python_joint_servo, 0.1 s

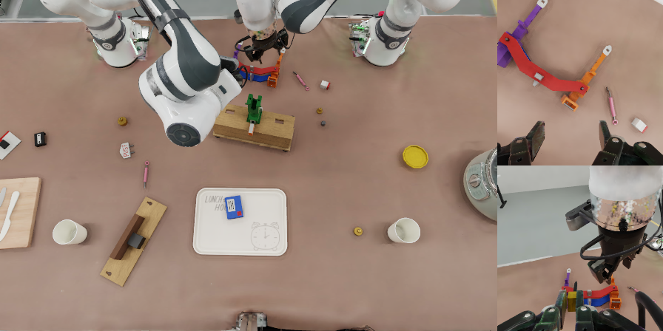R joints 50 27 -17 -87 49 68 -136, 292 -62 306, -85 18 -50, 21 98 -1, 11. L joints -54 6 -15 -123 -5 116 93, 161 69 187, -19 17 -97, -34 91 23, 60. Camera 852 20 1050, -33 -2 -94, -1 100 -2
right.servo_j([0.868, 0.479, -0.302, -1.524, 0.856, 1.184, -2.371])
right.gripper.move(0.011)
left.servo_j([-0.950, 0.105, -0.255, -2.141, -0.090, 2.019, 1.627])
left.gripper.move(0.060)

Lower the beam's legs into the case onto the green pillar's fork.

right.gripper.move(0.000)
left.servo_j([-0.982, 0.108, -0.291, -2.177, -0.027, 2.167, 1.792])
